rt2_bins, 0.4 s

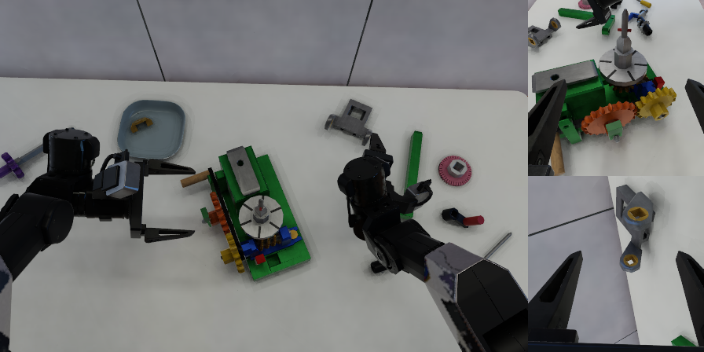R 450 -176 81, 87 -10 -49, -47 19 -86, 76. L 313 133 184, 8 -97 -23, -100 -8 -1, 97. Camera 71 4 894, 38 1 -93, 3 -100 0

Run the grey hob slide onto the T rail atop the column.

0 128 127 126 128 128 128 56 128 128 128 127 128 128 1
